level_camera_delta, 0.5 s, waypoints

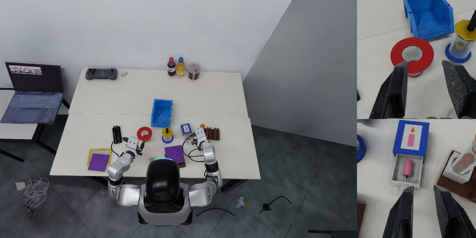R 128 1055 441, -27 73 63, 92 1 39, 22. L -180 978 394, 29 45 85, 94 3 -33, 36. Camera 1129, 2 88 48, 100 -2 0

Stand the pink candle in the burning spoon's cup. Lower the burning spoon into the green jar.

R515484516468512490501 L580508527493515500501
